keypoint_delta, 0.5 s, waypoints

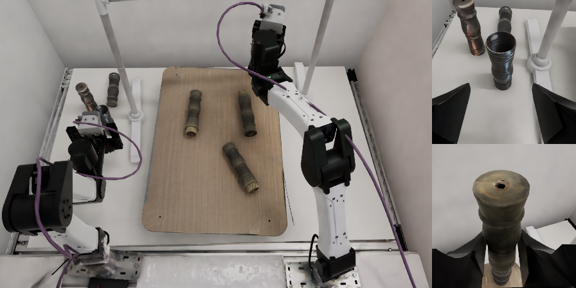R 170 668 760, 28 2 96, 96 -1 -28, 37. L -343 843 530, -12 16 98, 99 0 12, 78. Camera 961, 1 87 50, 100 -1 0

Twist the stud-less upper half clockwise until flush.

R499501500506502498494502502 L491514570495501499504501500
